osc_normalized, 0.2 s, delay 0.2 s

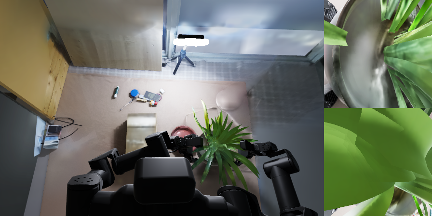R 281 -311 76, -1 71 -70, 100 0 -1, 100. L 282 -206 65, 1 -70 -72, -100 -2 0, 100. Camera 44 -1 1245, 37 1 -93, 6 -100 1

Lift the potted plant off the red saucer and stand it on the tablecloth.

[-0.011, 0.000, -0.091, 0.004, -0.001, 0.003, -0.80, -0.009, 0.005, -0.088, 0.000, 0.001, 0.007, -0.80]
